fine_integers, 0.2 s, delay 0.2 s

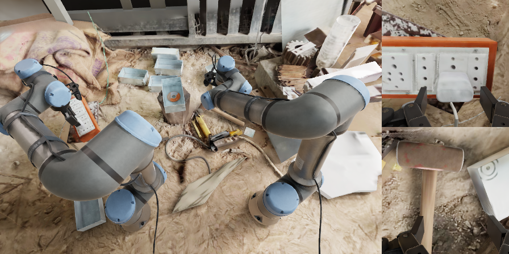R 585 -153 109, 18 -3 -98, 86 -49 17, 76. L 378 553 255, 0 0 -100, -83 -55 0, 64. Camera -146 21 1004, 52 0 -85, -4 -100 -3
58473,-15295,10893,26029,15235,2107,7608,37833,55262,25470,27686,-14845,-87,6448

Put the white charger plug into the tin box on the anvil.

58467,-15296,10900,26032,15228,2092,7574,37744,55097,23456,27666,-14843,-86,5963
